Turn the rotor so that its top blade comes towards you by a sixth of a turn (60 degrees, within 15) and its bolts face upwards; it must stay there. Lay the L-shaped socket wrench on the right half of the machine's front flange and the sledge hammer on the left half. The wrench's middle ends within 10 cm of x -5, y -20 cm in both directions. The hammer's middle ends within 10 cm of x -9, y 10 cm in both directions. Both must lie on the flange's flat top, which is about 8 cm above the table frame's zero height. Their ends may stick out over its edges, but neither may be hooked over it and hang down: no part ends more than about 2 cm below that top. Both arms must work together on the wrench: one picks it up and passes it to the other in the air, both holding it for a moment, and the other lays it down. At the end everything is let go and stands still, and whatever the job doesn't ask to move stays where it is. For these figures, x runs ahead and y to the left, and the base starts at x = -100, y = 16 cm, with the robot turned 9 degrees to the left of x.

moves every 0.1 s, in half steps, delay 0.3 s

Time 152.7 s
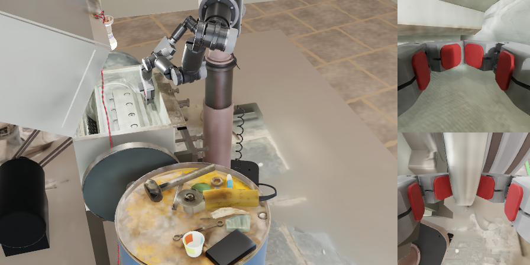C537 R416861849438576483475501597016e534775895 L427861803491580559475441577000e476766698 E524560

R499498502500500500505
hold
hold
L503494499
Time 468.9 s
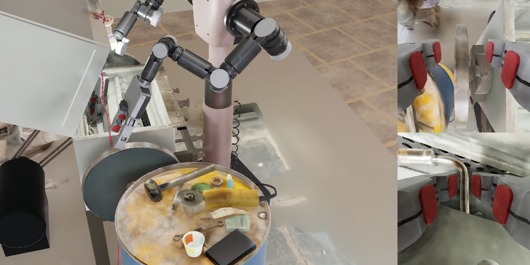C537 R362868766479597489450499586028e424744816 L415800636454588490476499597085e515737644 E490560

R500496500e497528522 L502504501
L500506500
R501500504 L500506500
L502506501
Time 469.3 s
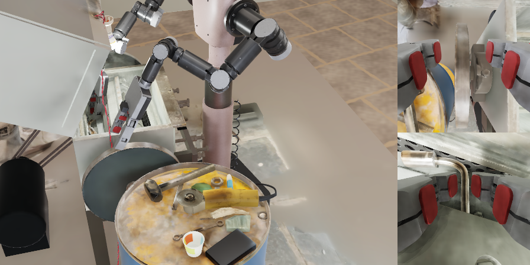C537 R361867766479597489449498586028e423746817 L415802636454588490476499597085e516738643 E490560

R502496501 L502506501
L502508501
L502508501
L502506501
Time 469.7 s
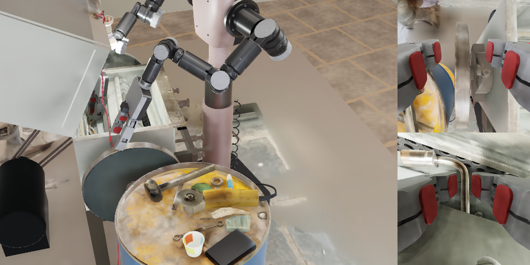C537 R362867766479597489449499586028e423747818 L415802636454588490476499597085e516739643 E490560

L502506501
R500498500 L502506501
L502506501500498500500
L502506501
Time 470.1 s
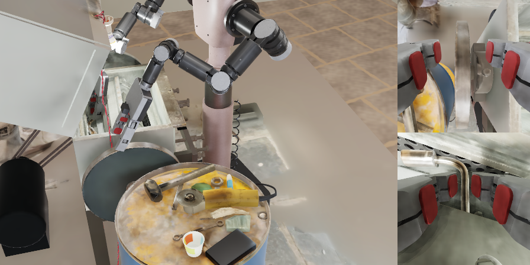C537 R362867766479597489450499586028e423748818 L416803636454588490476498597085e516739643 E490560

L502504501
L501504498
L500506500
L502508501
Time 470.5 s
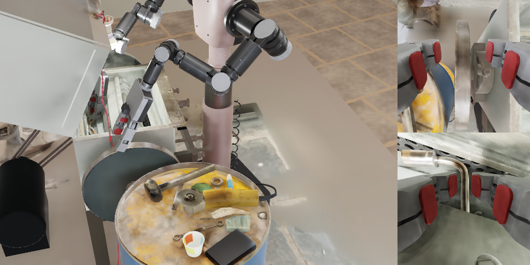C537 R362867766479597490450498586028e423748819 L416804636454588490475498597085e517740643 E490560

R500500500 L502508501
L502506501
R500500500 L502506501
L502506501
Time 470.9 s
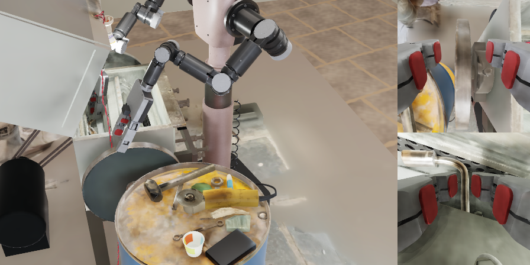C537 R362867766479597490450498586028e423748819 L417805636455588490475499597085e517741643 E490560

R502500501 L502506501
L502506501
L503506499
R500498500 L501506498
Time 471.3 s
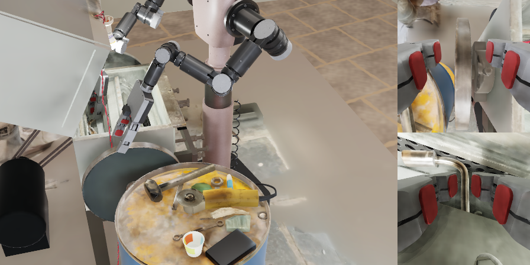C537 R362866766479597490450499586028e423748819 L417806636455588490475499597085e517742643 E490560

L500508500
L502508501
L502506501500498500500
L502506501500498500492
